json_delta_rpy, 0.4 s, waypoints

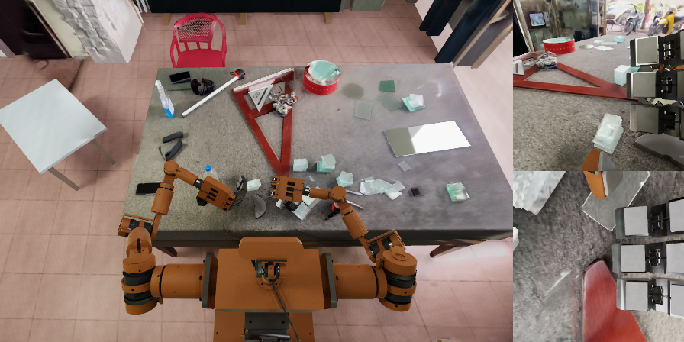R 476 -103 13, 17 -24 -96, -89 -45 -4, 25, tips -134 -58 126, -124 -86 122, -102 -114 123, -80 -139 110. L 473 175 162, 85 -15 -51, 5 -93 36, 44, tips -133 60 129, -139 111 126, -114 137 127, -89 161 115. Camera -110 28 1374, 49 1 -87, 0 -100 -1

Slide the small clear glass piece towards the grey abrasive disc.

{"right": {"position": {"x": -94.7, "y": 42.5, "z": -0.3}, "rotation": {"roll": 0.2, "pitch": -0.2, "yaw": 25.5}, "thumb": {"thumb_x": 0.4, "thumb_y": -0.6, "thumb_z": -0.5}, "index": {"index_x": -0.1, "index_y": 0.0, "index_z": -0.2}, "middle": {"middle_x": -0.5, "middle_y": -0.4, "middle_z": 0.1}, "ring": {"ring_x": -0.1, "ring_y": -0.1, "ring_z": 0.0}}, "left": {"position": {"x": 0.0, "y": 0.0, "z": -0.1}, "rotation": {"roll": 0.0, "pitch": -0.1, "yaw": 0.0}, "grip": 0.35, "thumb": {"thumb_x": 0.6, "thumb_y": -0.8, "thumb_z": 0.9}, "index": {"index_x": 0.0, "index_y": 0.0, "index_z": -0.2}, "middle": {"middle_x": -0.1, "middle_y": 0.1, "middle_z": 0.0}, "ring": {"ring_x": -0.1, "ring_y": 0.2, "ring_z": 0.0}}}
